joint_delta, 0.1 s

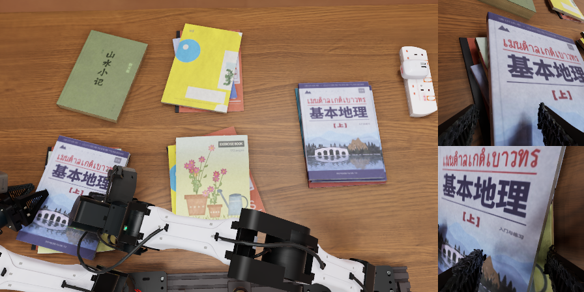R joints 76 131 98 -24 13 82, 183 291 58, 36 48 -80, -5 -84 -54, 52. L joints 69 123 70 -67 53 96, 220 456 50, 65 -56 -52, -37 -83 42, 51. Camera 32 35 897, 32 -1 -95, -3 -100 0

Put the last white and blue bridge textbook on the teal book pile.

R492500494502495492500 L490500502499503490501
